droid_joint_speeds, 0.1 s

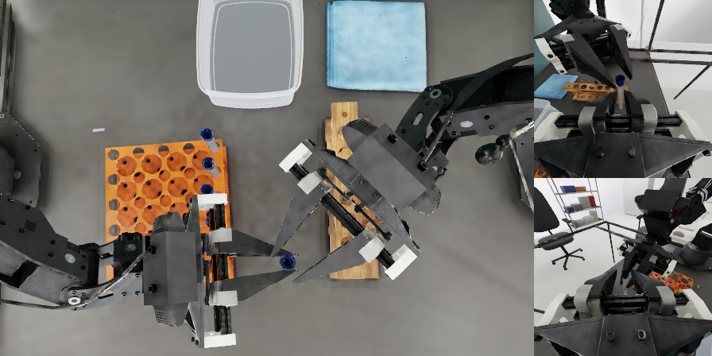R joints -1 0 38 -73 -45 52, -130 -19 220, -67 70 -25, 73 69 0, 27. L joints -29 5 37 -59 -36 42, -132 -7 178, 6 -95 -31, -100 -7 2, 12. Camera -137 -5 688, 19 2 -98, 0 -100 -3

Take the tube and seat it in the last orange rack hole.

[-0.28, -0.52, 0.49, -0.25, -0.16, 0.15, 0.55, -0.12, -0.07, 0.20, 0.01, -0.15, -0.11, 1.00]
